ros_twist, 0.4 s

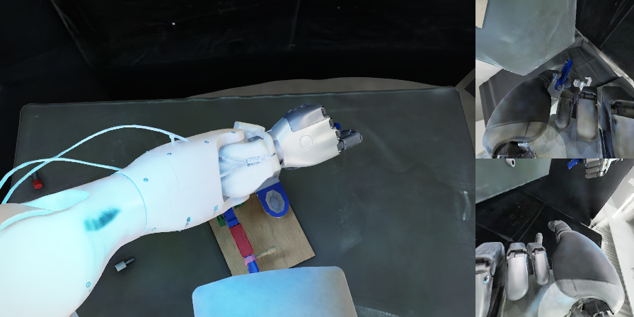R 542 -421 357, 17 90 -40, -87 33 36, 28, tips -42 -77 198, -38 -110 197, -20 -77 98, -1 -80 91, 17 -86 81. L 444 -142 344, 41 -52 -75, 27 -71 65, 13, tips -42 87 192, -42 109 193, -20 75 101, 1 78 94, 18 84 83. Camera 176 51 1037, 33 -2 -94, -6 -100 0

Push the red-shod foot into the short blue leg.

right_twist: {linear: {x: -0.029, y: 0.246, z: -0.097}, angular: {x: 0.99, y: 0.50, z: 0.29}}
right_gripper: {position: 0.030}
right_thumb: {thumb_x: 0.000, thumb_y: 0.000, thumb_z: 0.000}
right_index: {index_x: 0.000, index_y: 0.000, index_z: 0.000}
right_middle: {middle_x: 0.000, middle_y: 0.000, middle_z: 0.000}
right_ring: {ring_x: 0.000, ring_y: 0.000, ring_z: 0.000}
right_little: {little_x: 0.000, little_y: 0.000, little_z: 0.000}
left_twist: {linear: {x: 0.000, y: 0.000, z: 0.000}, angular: {x: 0.00, y: 0.00, z: 0.00}}
left_gripper: {position: 0.000}
left_thumb: {thumb_x: 0.000, thumb_y: 0.000, thumb_z: 0.000}
left_index: {index_x: 0.000, index_y: 0.000, index_z: 0.000}
left_middle: {middle_x: 0.000, middle_y: 0.000, middle_z: 0.000}
left_ring: {ring_x: 0.000, ring_y: 0.000, ring_z: 0.000}
left_little: {little_x: 0.000, little_y: 0.000, little_z: 0.000}
